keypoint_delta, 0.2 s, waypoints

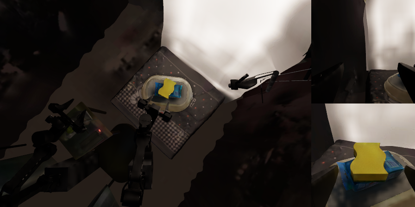R 22 962 134, 44 34 83, 88 0 -47, 85. L -356 821 87, 65 -9 76, 76 4 -64, 70. Camera 1119, 0 99 12, 100 0 0

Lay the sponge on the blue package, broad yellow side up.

R490483482497501502504502496 L499499500505501497499501503
